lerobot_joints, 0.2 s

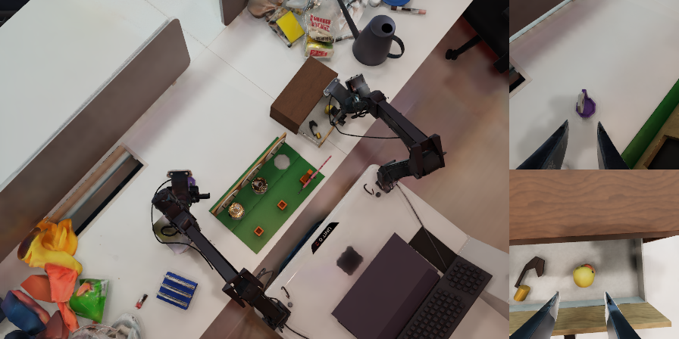R joints -20 78 52 -38 -10 -19, 307 -387 85, 43 1 -90, 2 -100 0, 48. L joints -4 115 97 -36 27 34, 510 186 142, 47 -50 -73, -73 -68 -1, 29. Camera 152 249 1498, 16 -18 -97, -76 -65 0
{"right_j1.pos": -19.5, "right_j2.pos": 78.4, "right_j3.pos": 52.3, "right_j4.pos": -38.1, "right_j5.pos": -9.9, "right_j6.pos": -19.4, "right_grip.pos": 54, "left_j1.pos": -4.3, "left_j2.pos": 114.7, "left_j3.pos": 97.3, "left_j4.pos": -35.8, "left_j5.pos": 26.8, "left_j6.pos": 34.3, "left_grip.pos": 33}

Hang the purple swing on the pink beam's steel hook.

{"right_j1.pos": -19.5, "right_j2.pos": 78.4, "right_j3.pos": 52.3, "right_j4.pos": -38.1, "right_j5.pos": -9.9, "right_j6.pos": -19.4, "right_grip.pos": 55, "left_j1.pos": -3.4, "left_j2.pos": 116.8, "left_j3.pos": 100.1, "left_j4.pos": -37.2, "left_j5.pos": 29.3, "left_j6.pos": 36.4, "left_grip.pos": 32}
